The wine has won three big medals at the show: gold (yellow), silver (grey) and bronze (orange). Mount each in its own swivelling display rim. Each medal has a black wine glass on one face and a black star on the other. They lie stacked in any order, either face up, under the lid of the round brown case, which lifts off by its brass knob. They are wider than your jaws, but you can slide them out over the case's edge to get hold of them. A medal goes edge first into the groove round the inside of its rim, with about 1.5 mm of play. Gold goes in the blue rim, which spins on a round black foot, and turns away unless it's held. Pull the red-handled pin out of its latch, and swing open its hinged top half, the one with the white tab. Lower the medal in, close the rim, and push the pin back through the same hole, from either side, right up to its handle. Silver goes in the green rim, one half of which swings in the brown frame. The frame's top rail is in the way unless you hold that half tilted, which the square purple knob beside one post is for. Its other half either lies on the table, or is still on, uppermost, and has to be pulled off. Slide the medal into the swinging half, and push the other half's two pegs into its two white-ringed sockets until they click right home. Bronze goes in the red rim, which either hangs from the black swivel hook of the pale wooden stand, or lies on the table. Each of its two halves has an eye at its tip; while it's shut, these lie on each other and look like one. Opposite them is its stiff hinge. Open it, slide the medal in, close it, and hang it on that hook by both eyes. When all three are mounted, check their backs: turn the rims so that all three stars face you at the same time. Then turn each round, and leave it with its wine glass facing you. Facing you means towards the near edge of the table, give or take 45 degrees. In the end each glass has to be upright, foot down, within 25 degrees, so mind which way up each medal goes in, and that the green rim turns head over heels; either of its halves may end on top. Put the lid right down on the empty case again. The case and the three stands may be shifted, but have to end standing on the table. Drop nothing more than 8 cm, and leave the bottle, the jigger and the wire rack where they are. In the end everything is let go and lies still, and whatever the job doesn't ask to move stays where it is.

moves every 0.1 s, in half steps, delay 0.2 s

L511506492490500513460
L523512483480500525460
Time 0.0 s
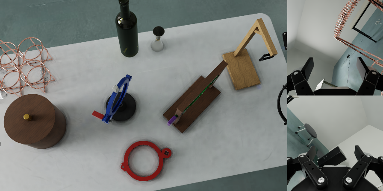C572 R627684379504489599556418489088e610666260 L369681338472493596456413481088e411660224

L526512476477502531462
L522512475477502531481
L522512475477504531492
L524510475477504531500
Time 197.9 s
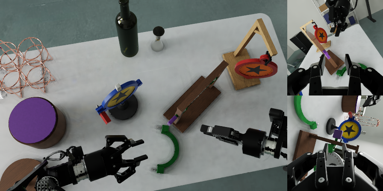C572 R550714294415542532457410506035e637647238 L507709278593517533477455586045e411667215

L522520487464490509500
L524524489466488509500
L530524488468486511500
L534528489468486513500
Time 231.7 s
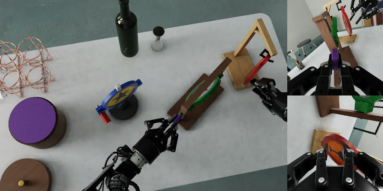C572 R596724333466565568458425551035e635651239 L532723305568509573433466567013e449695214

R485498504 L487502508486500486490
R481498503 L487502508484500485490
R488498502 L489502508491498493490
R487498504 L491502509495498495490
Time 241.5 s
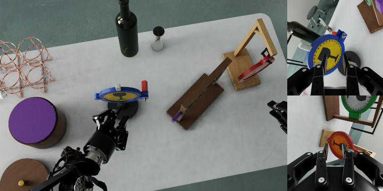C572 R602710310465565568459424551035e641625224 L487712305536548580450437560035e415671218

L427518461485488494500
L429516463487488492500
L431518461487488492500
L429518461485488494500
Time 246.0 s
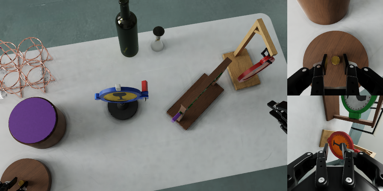C572 R602710310465565568459424551035e641625224 L407742254520579558406499534035e400636186

L502514500
L502508500
hold
hold
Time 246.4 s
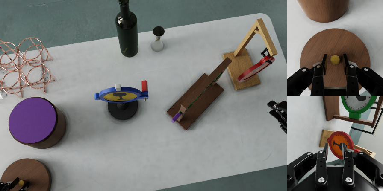C572 R602710310465565568459424551035e641625224 L407744254520579558406500534035e400639186

hold
L500500500500500500464
L500500500500500500464
L500500500500500500477
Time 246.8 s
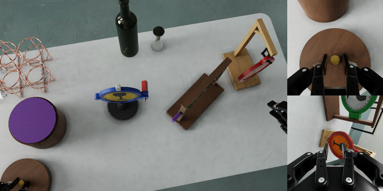C572 R602710310465565568459424551035e641625224 L407745254520579558406500534029e400639186

L500500500500500500481
L500500500500500500481
L500500500500500500481
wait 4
L500470500
L500440500
L495418505
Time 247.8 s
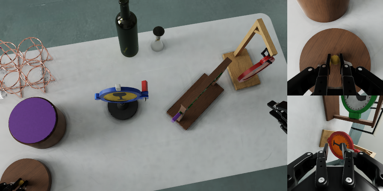C572 R602710310465565568459424551035e641625224 L408744254521579558406500533020e400638186

L493412507
L496410514
L497410520
L501414536
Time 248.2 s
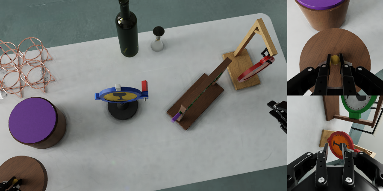C572 R602710310465565568459424551035e641625224 L408729255521579558406501533020e401625186

L503418547
L508434558
L509450562
L512462558
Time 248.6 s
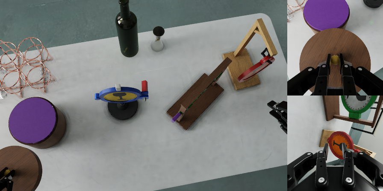C572 R602710310465565568459424551035e641625224 L409713263520580557406500533020e404615187

L515476565
L515486573
L518488580
L517490561
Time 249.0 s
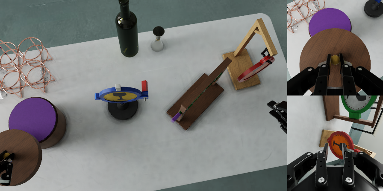C572 R602710310465565568459424551035e641625224 L410707274519580556406499533020e402620187

L517496561
L514502569
L521500576
L520498556
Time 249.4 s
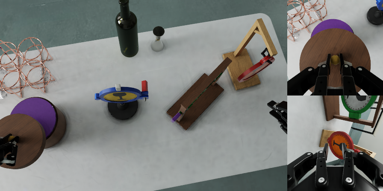C572 R602710310465565568459424551035e641625224 L412707286519580556406499533020e400633192

L516504541e501512536
L511508536e503504535
L506500539
L505500533
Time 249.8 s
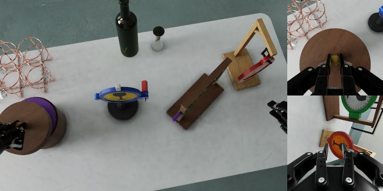C572 R602710310465565568459424551035e641625224 L414709295520580557406500533020e400640200

L505506521
L506502513
L505506509e500488512
L501510506e500486512
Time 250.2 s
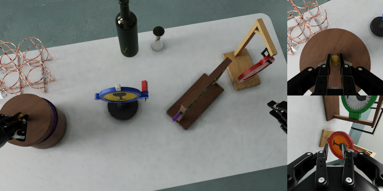C572 R602710310465565568459424551035e641625224 L415710301520579558406500533020e400642204

L496502512
L496504512
L501508508
L501504504
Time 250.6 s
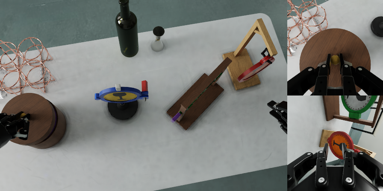C572 R602710310465565568459424551035e641625224 L415712302520579557406500534020e401641206

Le499490504
Le500490502
L495492505
L497492504
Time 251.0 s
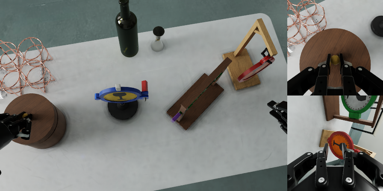C572 R602710310465565568459424551035e641625224 L416714302521580557406500534020e401642207

hold
hold
hold
hold
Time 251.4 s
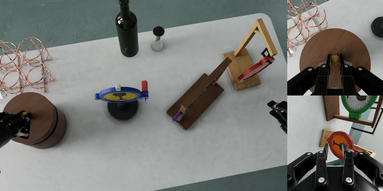C572 R602710310465565568459424551035e641625224 L416713303520579558406500534020e401641207

hold
L500506502
L497512504502502502490
L500510502
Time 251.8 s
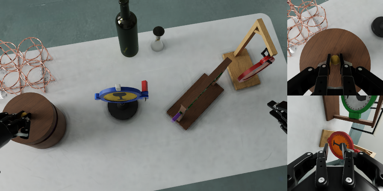C572 R602710310465565568459424551035e641625224 L416713303520579558406500534020e401641208

L502512498
L502516498
L502516498
L502516498e501494506
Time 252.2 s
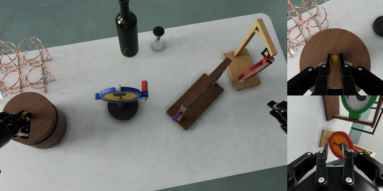C572 R602710310465565568459424551035e641625224 L415715303520579558406498534020e401642208

L502518498e501494508
L500500500500500500490
L500500500500500500490
L500504498
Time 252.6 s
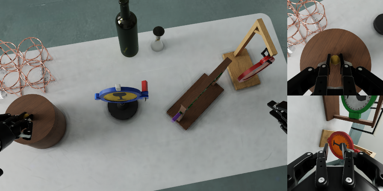C572 R602710310465565568459424551035e641625224 L416717303520579558406499534020e401641209

L500504498
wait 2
L500504498500500500528
L500506498500500500528
L500504498500500500524
L502502500500500500507
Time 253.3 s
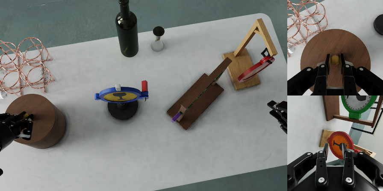C572 R602710310465565568459424551035e641625224 L415717303520579558406498534032e401641209

L498478490
L495456479
L483436467
L478430458
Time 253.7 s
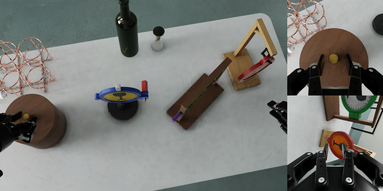C572 R602710310465565568459424551035e641625224 L416715302521579558406499535048e401640207

L480448459
L487470468
L494484473
L495486479
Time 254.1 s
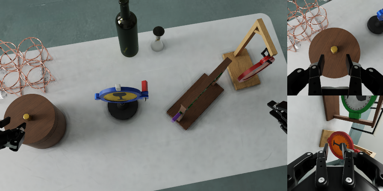C572 R602710310465565568459424551035e641625224 L413704294520579558406499535048e400631199

L494488483
L496490485
L498492486
L498492486
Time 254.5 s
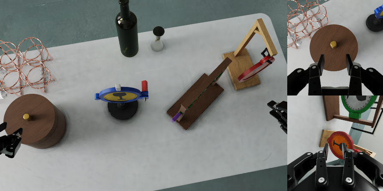C572 R602710310465565568459424551035e641625224 L412702290520579558406498534048e400628195

L498492486
L497494491
L499496496
hold
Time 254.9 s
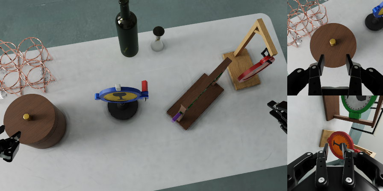C572 R602710310465565568459424551035e641625224 L412701288520579558406498534048e400626193

hold
hold
hold
hold
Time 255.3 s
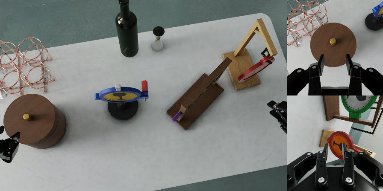C572 R602710310465565568459424551035e641625224 L412700288520579558406498534048e400626193

hold
hold
hold
hold
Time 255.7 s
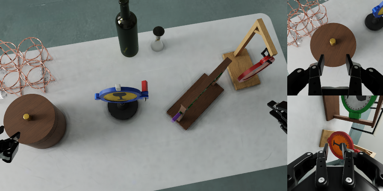C572 R602710310465565568459424551035e641625224 L412700288520579558406498534048e400626193

hold
hold
hold
hold
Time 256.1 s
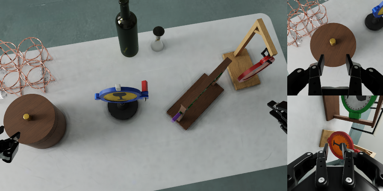C572 R602710310465565568459424551035e641625224 L412700288520579558406498534048e400626193

done
